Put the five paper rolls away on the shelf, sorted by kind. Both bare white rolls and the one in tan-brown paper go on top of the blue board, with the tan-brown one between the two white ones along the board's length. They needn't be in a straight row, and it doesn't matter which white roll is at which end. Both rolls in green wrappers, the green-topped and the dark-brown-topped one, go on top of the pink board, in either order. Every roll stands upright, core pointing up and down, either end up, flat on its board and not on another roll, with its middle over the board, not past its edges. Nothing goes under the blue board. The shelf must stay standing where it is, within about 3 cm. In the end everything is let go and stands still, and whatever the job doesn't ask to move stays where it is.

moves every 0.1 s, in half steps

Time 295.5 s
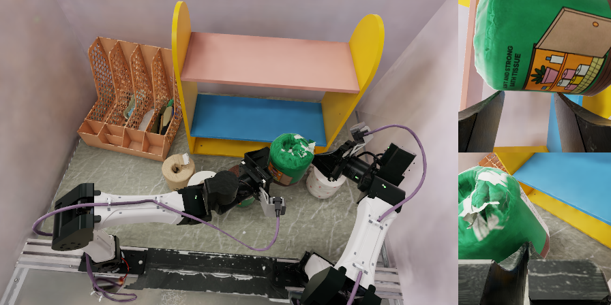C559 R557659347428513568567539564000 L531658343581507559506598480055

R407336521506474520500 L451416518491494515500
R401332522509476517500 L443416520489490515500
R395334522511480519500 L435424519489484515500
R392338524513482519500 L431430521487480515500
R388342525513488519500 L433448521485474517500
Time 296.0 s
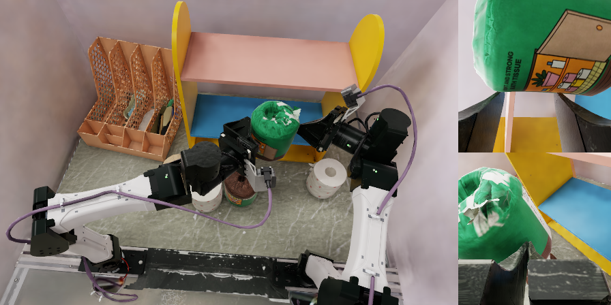C559 R542634355421505562558540571000 L515633349571509570507598481055

R388344529516494521500 L440462527485472519500
R384350531516500521500 L442474528485468519500
R382354531516504523500 L444482530484468521500
R380362533514510523500 L450486534483468519500
R380370535512514525500 L459490539483470519500
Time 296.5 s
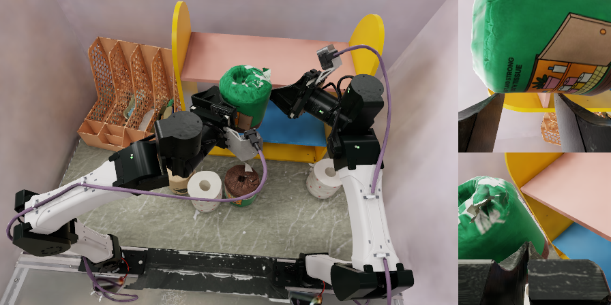C559 R522614365424496565558541570000 L496613355550511586510598482055

R376384530510510523500 L481498546485484515500
R371392524510504521500 L502502552485496511500
R385406513511494519500 L518516557487504509500
R398416500511486517500 L530524558488508507500
R422434478511480513500 L553542540488516507500
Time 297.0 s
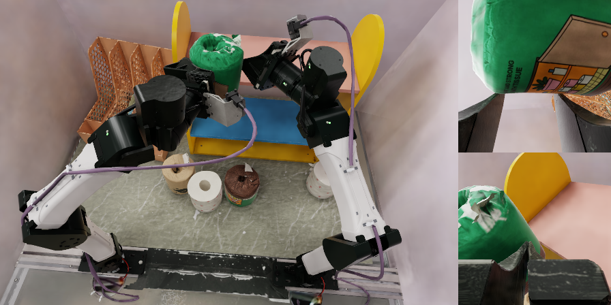C559 R507605378432492573564542564000 L482603364533512594512598483055

R439442461509478513500 L570548525488522505500
R450444448511476513500 L581550512488528505500
R451440442513476513500 L583546508490528505500
R451438442513476513500 L581546508490528503500
R451438442513474513500 L581546508490528503500
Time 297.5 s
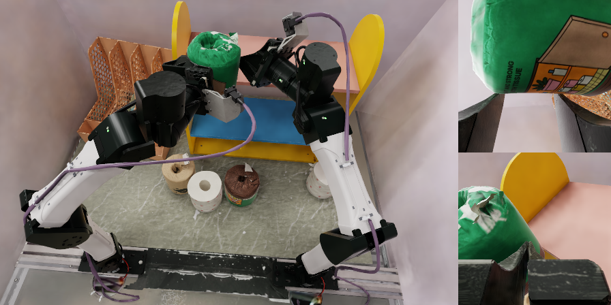C559 R506605380433493574565542563000 L481604366532513594511598483055

R449438442513474513500 L581546508490528503500
R449436440515474513500 L581544508490528503500
R449436440515474513500 L579546508490526503500
R449430458517468513500 L595548533494532500500
R450424476519462513500 L609552560496536496500
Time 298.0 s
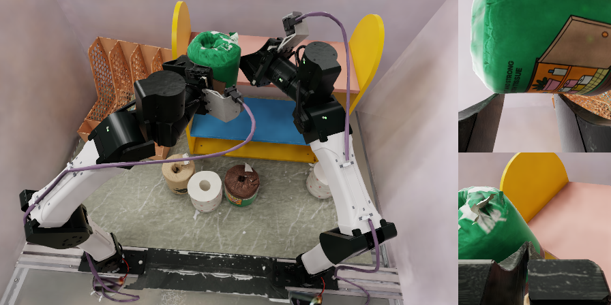C559 R506605381433493574565542563000 L481603367532512594512598483055

R450432508521462512500 L607558588498536496500
R454448528519462513500 L608570604496534498500
R450470534513462509500 L603584611492532507500
R446476534507462510500 L597588611489530511500
R445462516511464509500 L591576593489532511500
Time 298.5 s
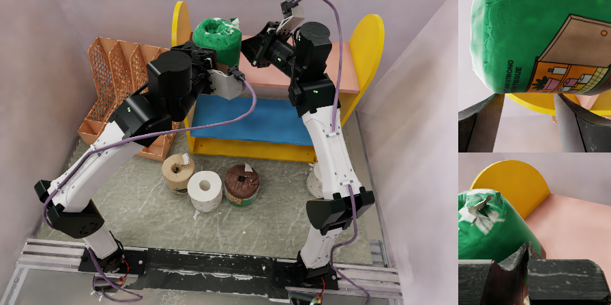C559 R507610401433495574565544562000 L483609386531511594514598484055

R444446496513464509500 L588566578489532509500
R442438472515466511500 L584554554490532507500
R439434461517464511500 L581546540490532505500
R437454457511466509500 L580550528490530505500
R435470459507464508500 L578552524488530505500
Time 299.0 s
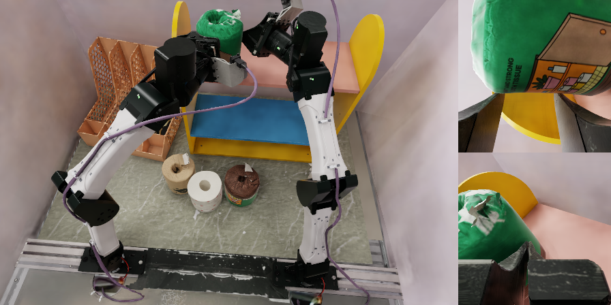C559 R508611410433495574565545562000 L484609395532511594513598484055

R431494463498464506500 L578556520488530507500
R429508465494466504500 L577552516488530505500
R429514465492466505500 L575546514490528503500
R427520465490466505500 L571538513492528501500
R427522465490466505500 L569538513494526500500
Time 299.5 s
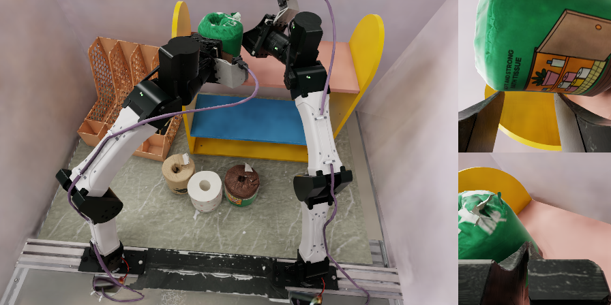C559 R508615414433498574565547560000 L485611396533515593510598481055

R425530470488466505500 L569536515494526498500
R431498457498466506500 L569538515496526498500
R434466445509466507500 L569540515496526498500
R435450437515466509500 L565534513498526496500
R438434428519466509500 L563528509500526494500
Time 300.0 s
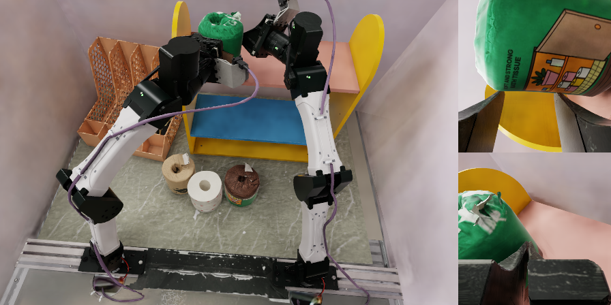C559 R508615414433498574565547560000 L485611396533514593510598482055

R438422420523466510500 L561526507498526494500
R439406410527466510500 L561526505498526496500
R441402408529466510500 L559526506498524496500
R443398404531466512500 L561526505498524496500
R442396402533466512500 L561530505498524494500
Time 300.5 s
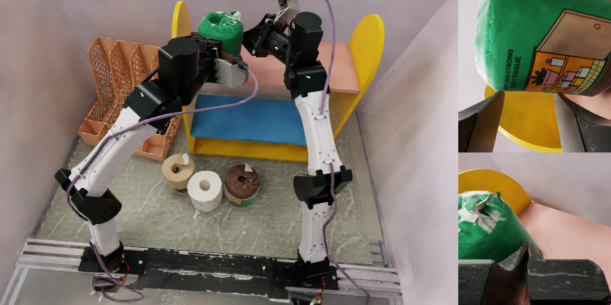C559 R508614414433496574564546561000 L485612396533513593511598482055

R442396398535466511500 L561534505498526494500
R444404398531466510500 L561540505498524496500
R442412400529466510500 L561546505496524496500
R443422404525466508500 L561552505496524498500
R441432408523466506500 L561558507494524498500
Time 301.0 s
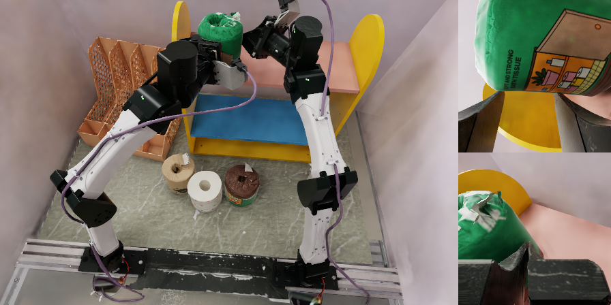C559 R508614413433493574564545563000 L485612396534511594512598484055

R441442410519466507500 L561562507492524501500
R439452414516466505500 L563568507490524501500
R439462416512466505500 L563574507488524503500
R438474420508466503500 L563582507486524505500
R438474422506466504500 L563580509486524507500
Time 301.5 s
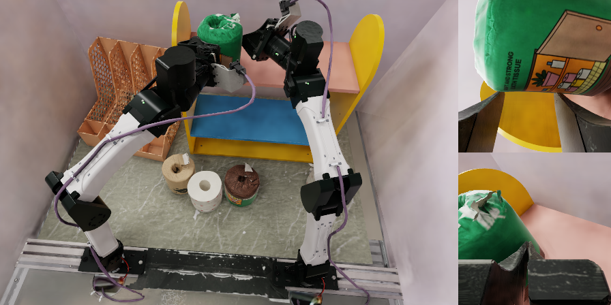C559 R508614412433490573564543564000 L485613396534508594514598486055

R438472424504466502500 L563578509485524507500
R436472427504466502500 L565576509485524507500
R436472427504466502500 L565578511485524509500
R436472427504466502500 L565578511485524509500
R436472427504466502500 L565578509485524509500
R436472427504466502500 L565576509485524509500
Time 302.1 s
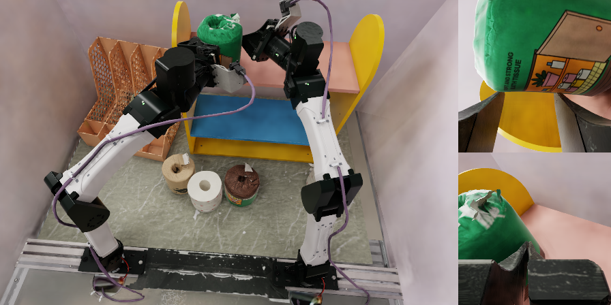C559 R508614412433490573564543564000 L484613396534508594515598486055

R436472427504466502500 L565576509483524509500
R460478453502484502500 L535566511483510511500
R484482477500500500500 L505554514481498515500
R495484482500502500500 L491546511481494515500
R507484485500504500500 L479538508483490513500
R520472476506498502500 L468530498487490509500
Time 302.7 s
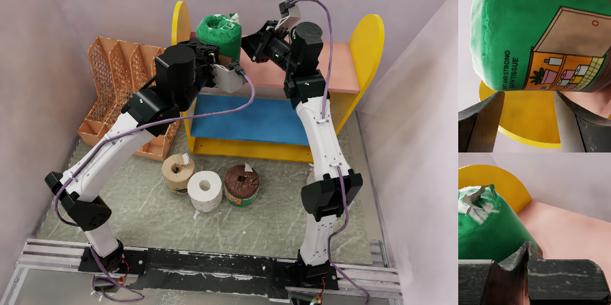C559 R508616412433493574564544563000 L484614395533512594512598484055

R534456467512494503500 L459518491492492505500
R553452454514494503500 L460514479494494502500
R566440443516496505500 L463512465494496500500
R575432426519500507500 L467510462494496500500
R572422416523500506500 L471518468492494503500
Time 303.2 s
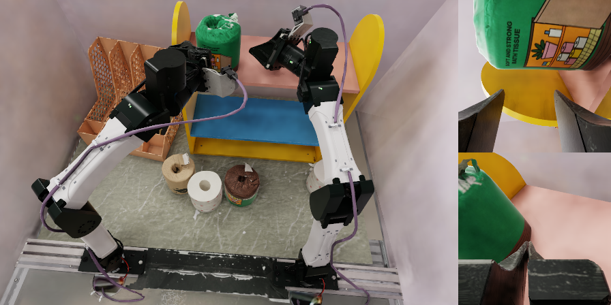C559 R518620407431497572562547562000 L479613390533512594512598483055

R569422406522498504500 L480528469490494505500
R567426407522498504500 L484538473486494505500
R571438406520498502500 L484536471486494505500
R573448406516498503500 L480530469488492503500
R577452402516498501500 L477526466490492503500
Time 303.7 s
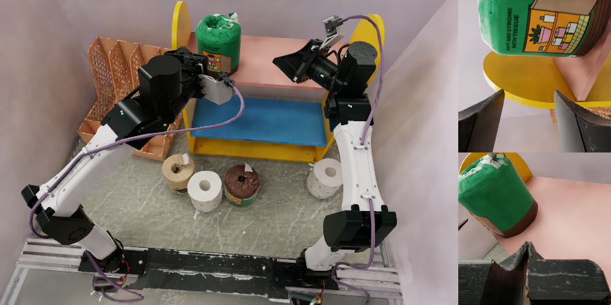C559 R533615391430495571561547564000 L478613384533514593511598482055

R577452400516496501500 L475524464492490503500
R569466406525500492500 L475516458497482492500
R562480419533502481500 L472510454505472484500
R523520432534498473500 L496552426503472482500
R494548442536492469500 L517588406499472484500
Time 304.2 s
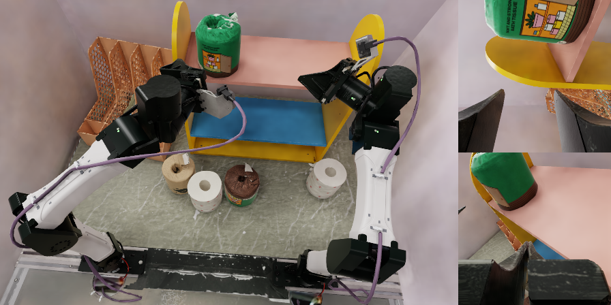C559 R545618376429494571563540566000 L478616372529511595515598484055

R472574454535488465500 L528624392495476488500
R469580464539488463500 L528634394495476488500
R465592483541484463500 L527650402497474492500
R462608499541480465500 L529658408497472492500
R463626511538478469500 L529652410501476492500
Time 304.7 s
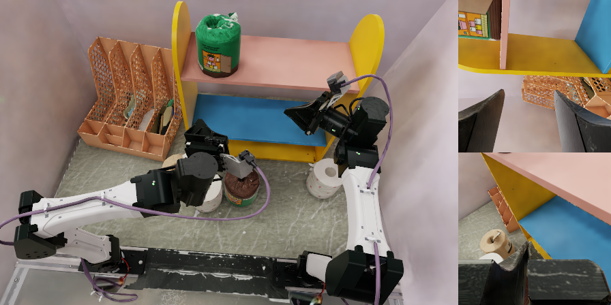C559 R539642370421501561560524576000 L489642349526514595515597481055

R461638517534478471500 L529644412503478492500
R461644521530480474500 L528640420505480492500
R460648523528482478500 L526636426505482492500
R466650529526490478500 L523638438505484490500
R471646534529496480500 L520644446503486488500
